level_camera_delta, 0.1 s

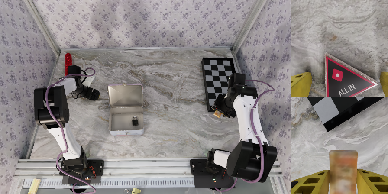R 344 817 406, 1 98 22, 83 12 -54, 29. L -329 941 574, 12 94 33, 94 0 -33, 78. Camera 952, -1 86 51, 100 1 0

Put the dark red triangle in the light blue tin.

R470497519498497500493 L503504497498501500488
